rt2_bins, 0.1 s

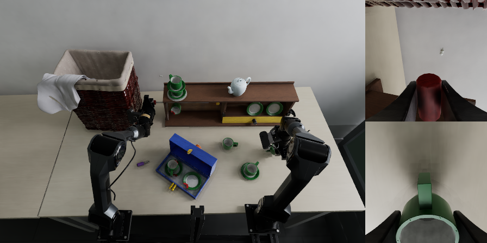R 293 -428 52, 3 -9 -100, 100 -6 3, 51. L 527 162 150, 95 -9 -31, 31 -2 95, 23. Camera -158 4 998, 55 0 -83, -3 -100 -3

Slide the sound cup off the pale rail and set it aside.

0 128 128 125 128 128 128 150 128 128 128 127 128 129 224
